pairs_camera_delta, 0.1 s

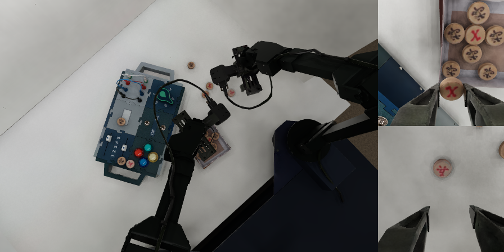R 175 -148 855, 0 17 99, -27 -95 16, 40. L 10 43 815, 0 17 99, 60 79 -13, 24. Camera 904, 0 -17 -99

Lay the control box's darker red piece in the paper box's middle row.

R: position x=+0 y=-1 z=+0 rotation rx=+0.0 ry=+0.0 rz=+0.2 grip=+1 | L: position x=+3 y=+9 z=+11 rotation rx=-0.9 ry=+0.2 rz=+1.5 grip=-5
